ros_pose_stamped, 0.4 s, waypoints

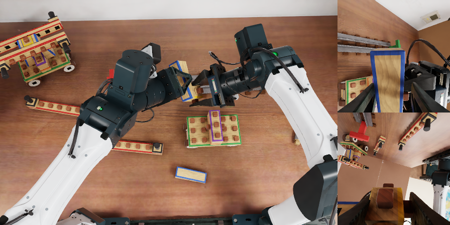R 316 -35 255, -5 82 -57, -96 -20 -21, 42. L 337 -2 295, 52 -65 -55, -3 -66 75, 46. Camera 31 29 898, 35 0 -94, -3 -100 -1
right_pose: {position: {x: 0.3159, y: -0.0354, z: 0.2546}, orientation: {x: -0.715, y: 0.522, z: 0.295, w: 0.360}}
right_gripper: {position: 0.0421}
left_pose: {position: {x: 0.3374, y: -0.0020, z: 0.2948}, orientation: {x: 0.876, y: 0.097, z: 0.252, w: 0.400}}
left_gripper: {position: 0.0457}

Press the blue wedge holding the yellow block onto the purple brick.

right_pose: {position: {x: 0.3163, y: -0.0342, z: 0.2575}, orientation: {x: -0.715, y: 0.522, z: 0.294, w: 0.361}}
right_gripper: {position: 0.0000}
left_pose: {position: {x: 0.3377, y: -0.0017, z: 0.2947}, orientation: {x: 0.877, y: 0.103, z: 0.253, w: 0.396}}
left_gripper: {position: 0.0458}
